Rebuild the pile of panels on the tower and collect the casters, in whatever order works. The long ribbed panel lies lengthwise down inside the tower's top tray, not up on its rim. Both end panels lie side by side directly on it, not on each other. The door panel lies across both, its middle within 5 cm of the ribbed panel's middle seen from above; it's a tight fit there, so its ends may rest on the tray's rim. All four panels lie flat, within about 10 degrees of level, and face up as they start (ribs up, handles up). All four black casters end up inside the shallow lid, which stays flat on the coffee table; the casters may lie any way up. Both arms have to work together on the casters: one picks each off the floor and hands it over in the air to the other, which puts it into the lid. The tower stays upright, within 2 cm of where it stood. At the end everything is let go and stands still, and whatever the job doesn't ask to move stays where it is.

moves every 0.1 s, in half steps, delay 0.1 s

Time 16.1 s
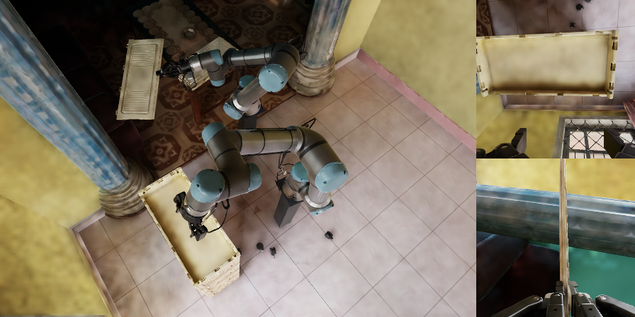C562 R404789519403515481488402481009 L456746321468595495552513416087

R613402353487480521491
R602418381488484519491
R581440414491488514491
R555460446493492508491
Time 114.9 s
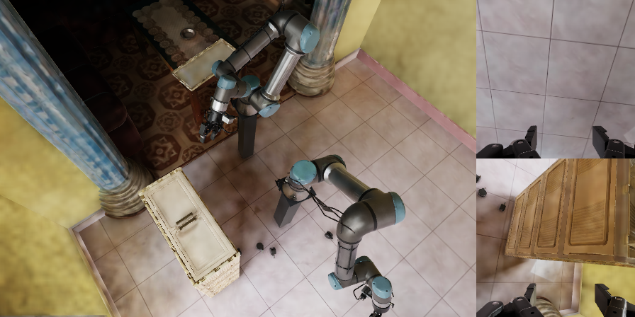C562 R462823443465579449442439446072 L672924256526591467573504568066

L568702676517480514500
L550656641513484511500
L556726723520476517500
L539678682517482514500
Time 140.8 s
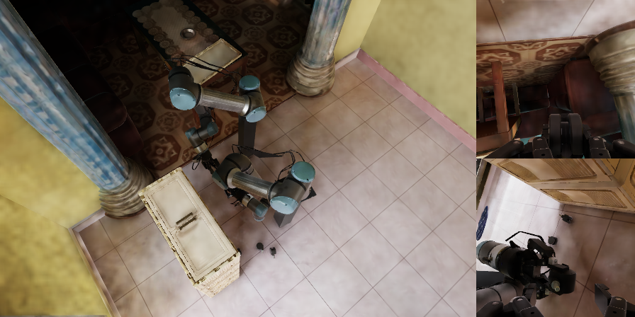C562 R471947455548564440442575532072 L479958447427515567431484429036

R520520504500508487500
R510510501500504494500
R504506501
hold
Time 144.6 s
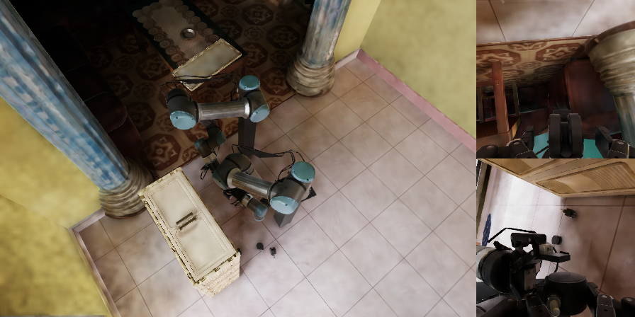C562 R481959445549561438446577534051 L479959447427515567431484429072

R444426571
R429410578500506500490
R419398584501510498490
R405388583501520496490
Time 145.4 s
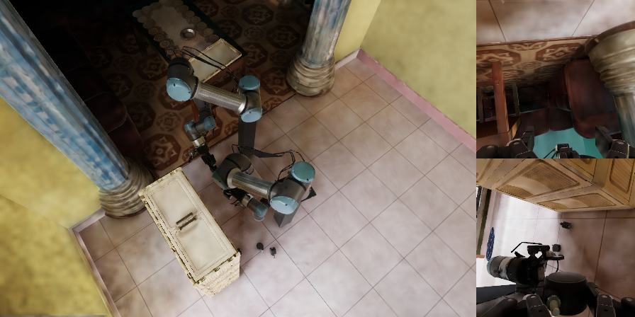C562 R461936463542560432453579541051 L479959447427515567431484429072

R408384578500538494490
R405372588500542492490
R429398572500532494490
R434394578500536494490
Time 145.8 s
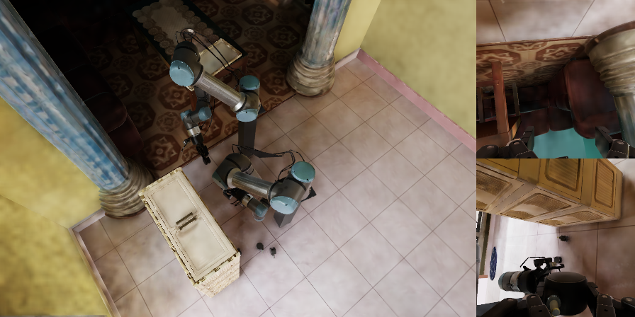C562 R451923472534559427462580547051 L479959447427515567431484429072

R438388583500538494490
R441376595499544491490
R444364606499548491490
R459392584498538493490
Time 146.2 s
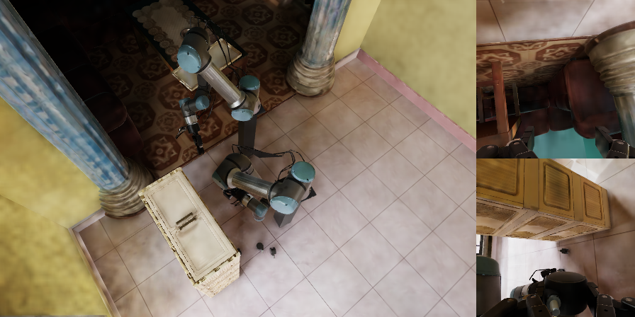C562 R443910482524558422472581552051 L479959447427515567431484429072

R468388589499542491490
R476384591497546491490
R483374600497552491490
R487364607495558490490
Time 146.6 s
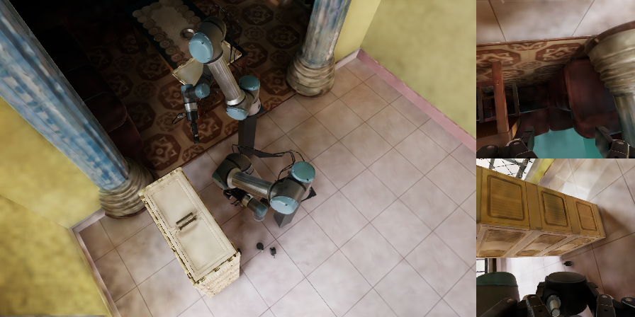C562 R439896493511557419485582555051 L479959447427515567431484429072

R494374599495556490490
R500386588495552490490
R504420562496538492490
R505450539497526495490
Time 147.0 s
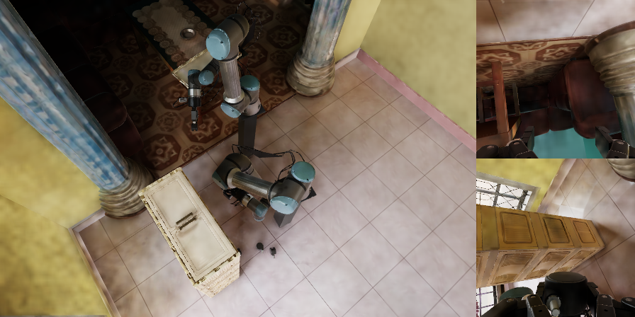C562 R438880506494555417502584555051 L479959447427515567431484429072

R504472520499514497490
R503488509500506500490
R501494503
hold
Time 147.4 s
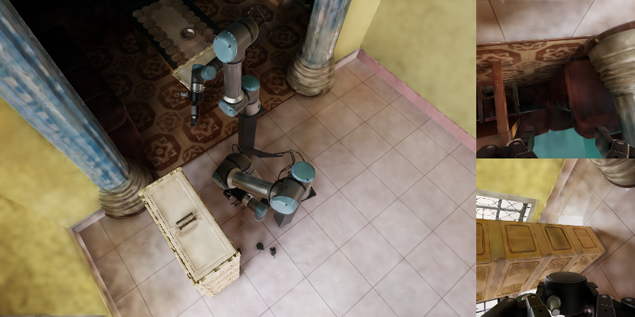C562 R439878507491555417505584554051 L479959447427515567431484429072

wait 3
R490504524504502499490
R465518592516506501490
R435540700533512502490
R415564832554520500490
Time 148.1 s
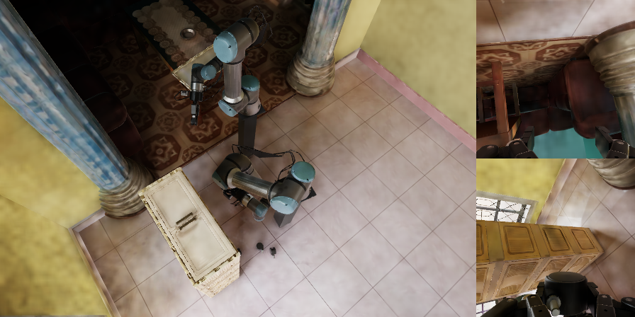C562 R435880517488560421505580559051 L479959447427515567431484429072

R430558799548518500490
R452544732536514499490
R471556814548520494490
R484542746537516495490
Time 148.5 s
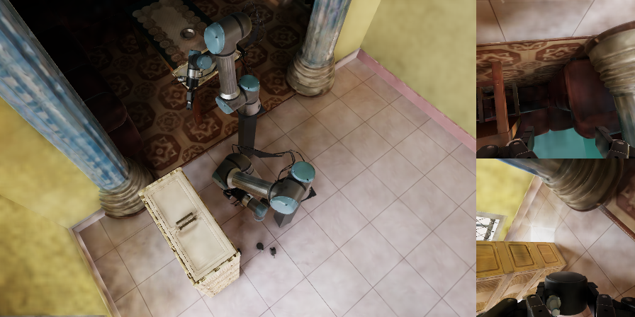C562 R427886551483574434510568573051 L479959447427515567431484429072

R513562886556528488490
R520550812545524489490
R522538744535518490490
R572548839547528483490
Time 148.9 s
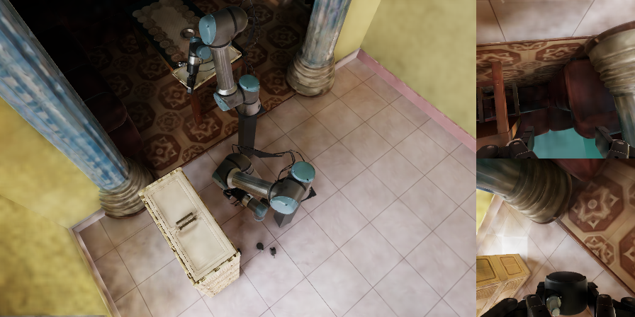C562 R428892585481584450519553582051 L479959447427515567431484429072

R565536768538522485490
R556528715531518489490
R618536807545528478490
R600528743534522484490
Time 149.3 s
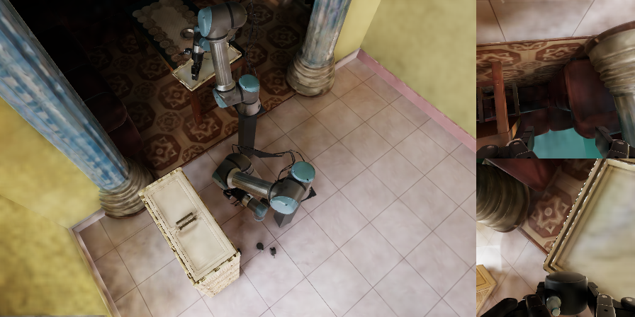C562 R435896616482592465529539587051 L479959447427515567431484429072

R585522696528518486490
R647526768537528476490
R623520710529522482490
R687524774538532472490
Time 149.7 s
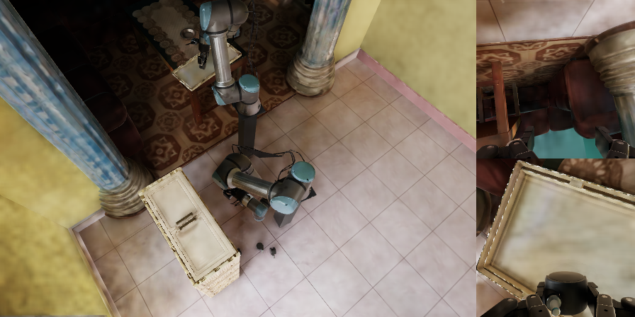C562 R449899645487597480540524589051 L479959447427515567431484429072

R654518712530526478490
R682516722531530474490
R637510658522522482490
R624508633520520483490
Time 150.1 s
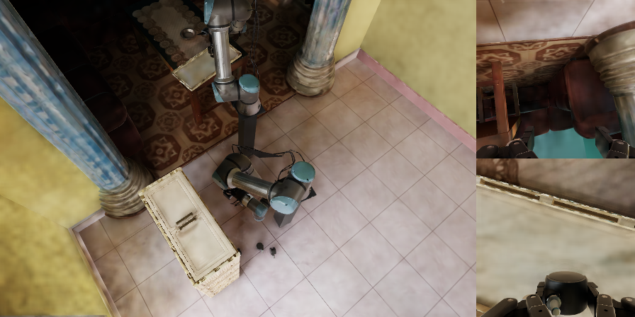C562 R468901672495600494552508585051 L479959447427515567431484429072

R584506587514512490490
R554504555509508492490
R530502530506504495490
R516502516
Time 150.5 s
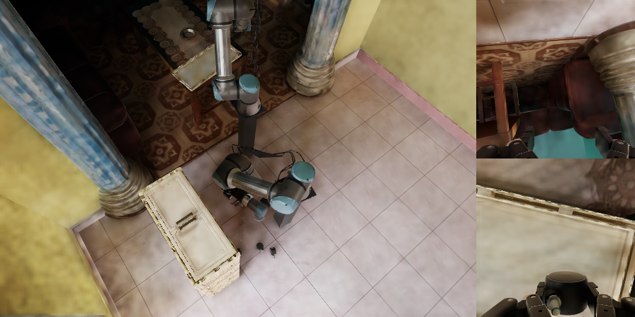C562 R477901682499600500556501583051 L479959447427515567431484429072

R510502509
R505502506
R503502503
R503502503
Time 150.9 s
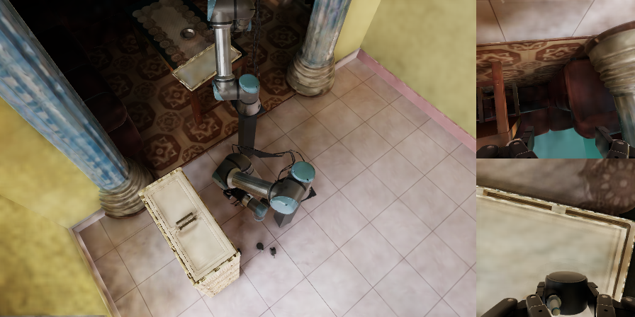C562 R478901683500600500556500583051 L479959447427515567431484429072

R503502503
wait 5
R500508500
R498516499
R498524499
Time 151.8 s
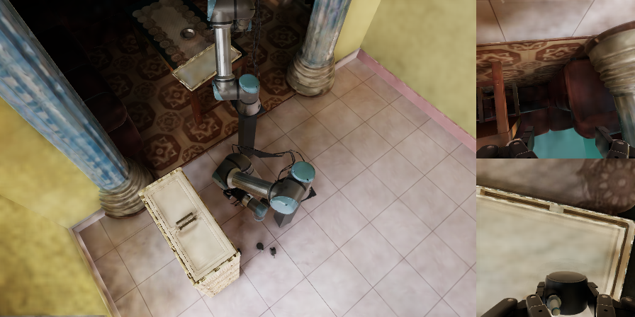C562 R479902683500600500556500583051 L479959447427515567431484429072

R499530497
R499532497
R499534496
R499526496
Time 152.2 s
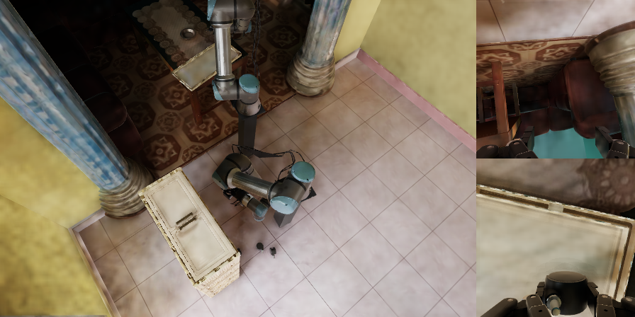C562 R479906684500600501556499583051 L479959447427515567431484429072

R499518496
R499510496498500499521
R499506496498500499521
R499504496498500499521
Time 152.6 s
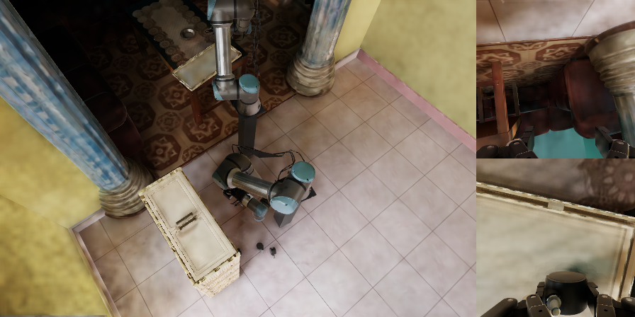C562 R479907684500600501556499583051 L479959447427515567431484429072

R499502496498500499521
R499476496497500501521
R498450499
R498414499
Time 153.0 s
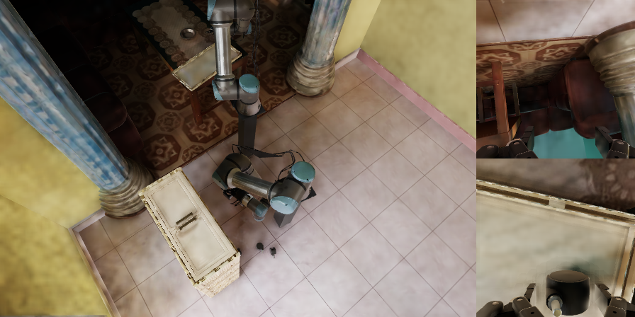C562 R479907683500600499556500583072 L479959447427515567431484429072

R498386499
R488370479
R477360461
R461362436
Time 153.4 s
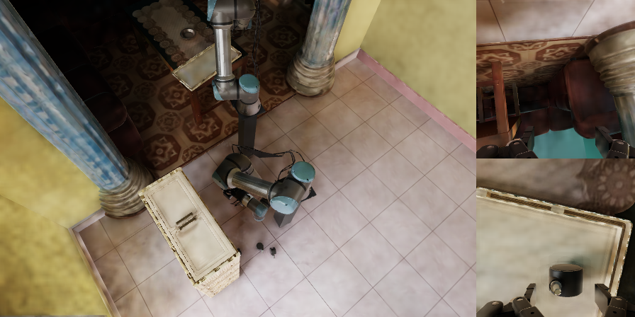C562 R478892681500600499556501583072 L479959447427515567431484429072

R451364416
R450382413
R453396416
R465426437
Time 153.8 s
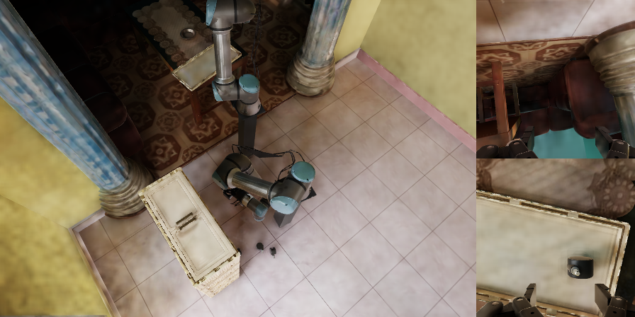C562 R473879673500600500556500583072 L479959447427515567431484429072

R478452457
R487472475
R492486485
R496492492
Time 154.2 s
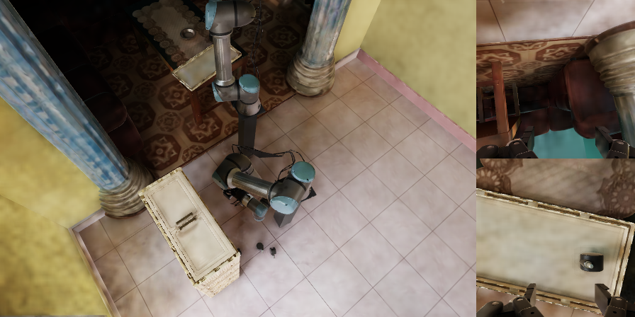C562 R470873668500600500556501583072 L479959447427515567431484429072

hold
hold
R501504504
R501504504
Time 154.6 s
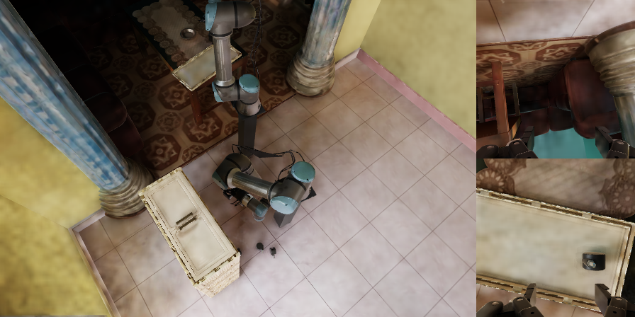C562 R470872667500600499556501583072 L479959447427515567431484429072

R501506504
R501504504
R501506504
R501504504
R501504504
R501504504
R501504504
R501504504
R501504504
R501504504
R501504504
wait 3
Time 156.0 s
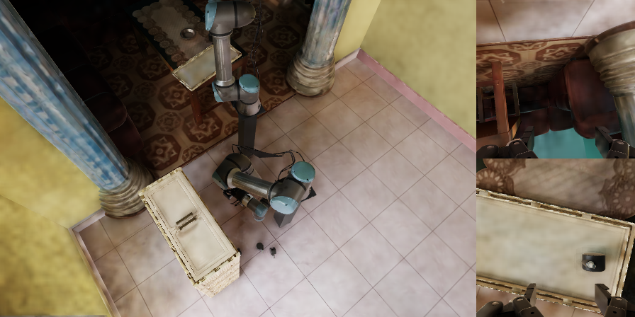C562 R470873668500600499556501583072 L479959447427515567431484429072

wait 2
L498504499501498498500
L488518490501492490500
L476538476501484477500
L461566456499474462500
L452594433500462448500
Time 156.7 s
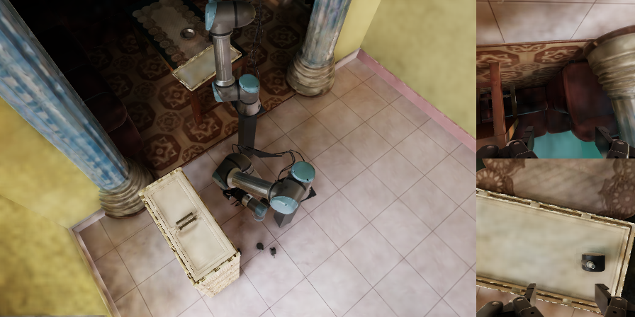C562 R470873668500600499556501583072 L477961446426519564433488426072

L446618405499450435500
L447640381499438424500
L457656355497426417500
L473668330495414415500
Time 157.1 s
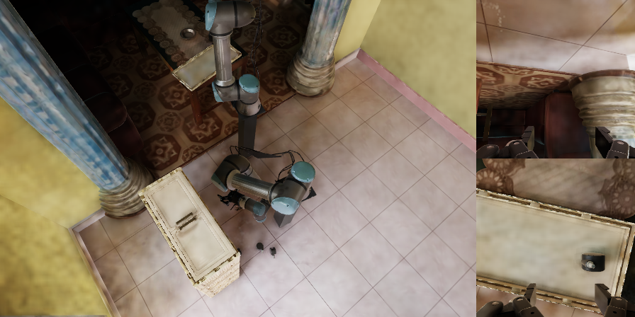C562 R470873668500600500556501583072 L470979432422545544453506412072

L496672306493404416500
L523668287488396419500
L525626332489420440500
L547614324486418443500
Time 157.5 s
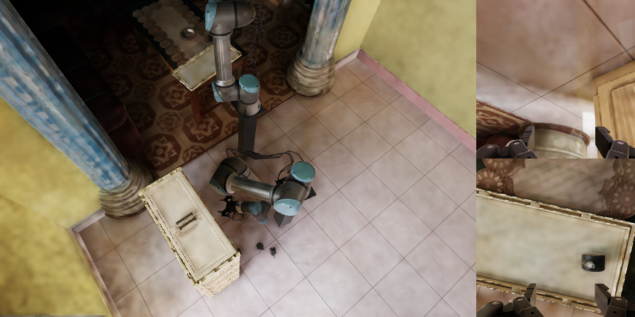C562 R470873668500600499556501583072 L470998409431571513493511401072

L568604318481416446500
L589598302477408447500
L609586293472406449500
L620570297468408454500
